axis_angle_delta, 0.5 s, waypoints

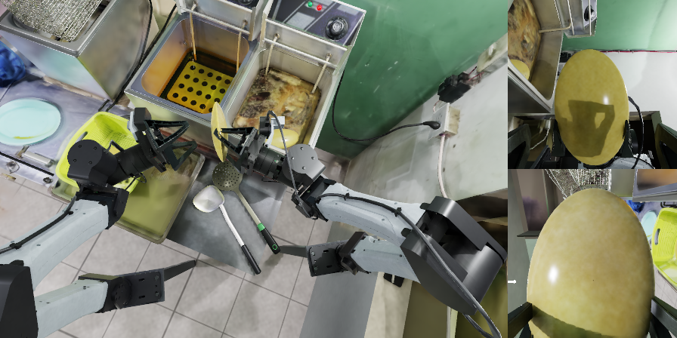R 294 -2 405, 56 83 -1, 0 -1 -100, 81. L 313 75 406, 36 -93 -1, 2 0 100, 97. Camera 69 -8 926, 28 -10 -96, -14 -99 6

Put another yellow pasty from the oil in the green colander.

right position: 0.0 -0.1 0.0; rotation: 0.63 -0.64 -0.44 0.4; gripper: 7.1
left position: 4.0 -3.0 -0.9; rotation: 0.80 0.59 0.13 10.2; gripper: 9.8
